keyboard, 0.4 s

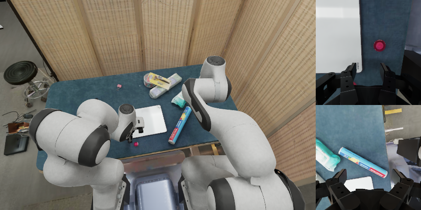R 232 813 533, 2 100 3, 2 3 -100, 85. L -168 1068 459, -8 100 -1, 18 0 -98, 45. Camera 1140, 1 84 55, 100 -1 0

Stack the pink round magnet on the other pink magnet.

L> d31 s18 e1 x1
